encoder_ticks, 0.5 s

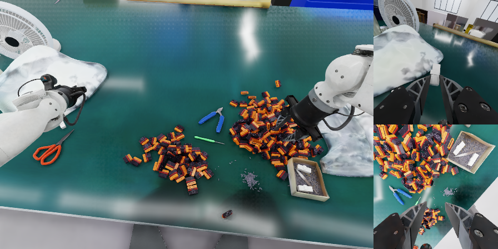R joints -123 65 98 -84 -114 22 -63, 446 -236 210, 0 23 -97, -93 -36 -8, 40. L joints -33 -15 47 -87 -123 9 27, 579 509 184, 81 24 -53, 39 -90 19, 18. Camera 98 28 724, 56 6 -82, 10 -100 0
650,2787,3159,1091,753,2294,1327,40,1671,1880,2578,1058,649,2152,2354,18

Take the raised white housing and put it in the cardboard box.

645,2851,3236,1167,761,2331,1301,40,1589,1941,2549,1044,755,2298,2229,0
